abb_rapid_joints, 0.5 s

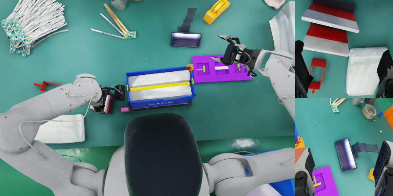R joints -118 18 112 -93 -37 -40 -23, 494 -285 343, 49 78 -38, 85 -34 40, 85. L joints 120 61 -109 -120 2 -28 -28, 314 214 190, -4 -7 -100, -100 0 4, 92. Camera 147 17 1279, 16 -1 -99, -6 -100 0
T_ROB_R: MoveAbsJ [-117.9,18.4,112.3,-92.8,-36.8,-39.7,-22.8], vmax, fine, tool0;
T_ROB_R: g_MoveTo 84.5;
T_ROB_L: MoveAbsJ [120.5,60.6,-109.4,-120.3,2.2,-28.3,-28.0], vmax, fine, tool0;
T_ROB_L: g_MoveTo 91.5;

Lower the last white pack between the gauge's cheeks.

T_ROB_R: g_MoveTo 83.8;
T_ROB_L: MoveAbsJ [122.3,54.7,-102.6,-118.8,11.8,-31.8,-25.1], vmax, fine, tool0;
T_ROB_L: g_MoveTo 97.1;
